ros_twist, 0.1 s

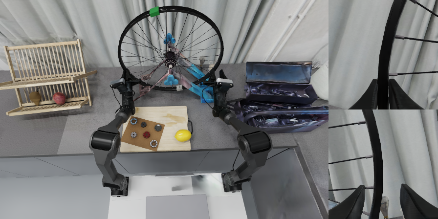R 494 -242 228, 98 -5 21, -1 -98 -22, 41. L 526 241 218, 97 6 22, -1 -95 30, 10. Camera -125 47 904, 51 0 -86, -3 -100 -2

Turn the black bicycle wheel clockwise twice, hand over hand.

right_twist: {linear: {x: -0.063, y: -0.002, z: 0.209}, angular: {x: -0.76, y: -0.03, z: 0.04}}
right_gripper: {position: 0.042}
left_twist: {linear: {x: -0.005, y: 0.020, z: 0.170}, angular: {x: 0.68, y: -0.01, z: 0.00}}
left_gripper: {position: 0.000}
